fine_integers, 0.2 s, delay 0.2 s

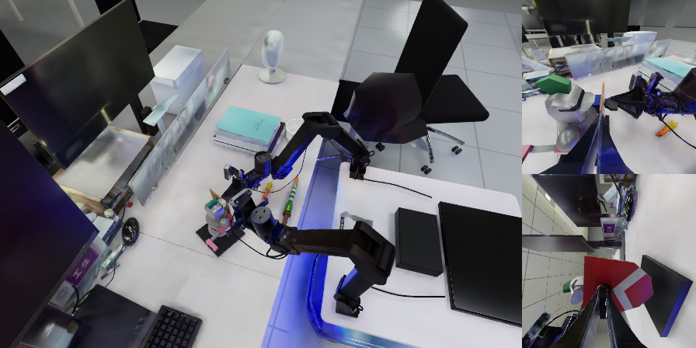R 477 73 122, 57 82 1, 2 0 -100, 10. L 423 142 185, 82 -50 -27, -52 -85 0, 0. Camera 201 627 1023, 16 -60 -79, -97 -26 0
47674,7267,12150,-15096,4638,-4875,955,42305,14155,18479,21845,-6210,16608,0

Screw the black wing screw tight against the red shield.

47362,7541,11648,-11970,10889,2663,0,42303,14152,18459,21846,-6222,16605,0
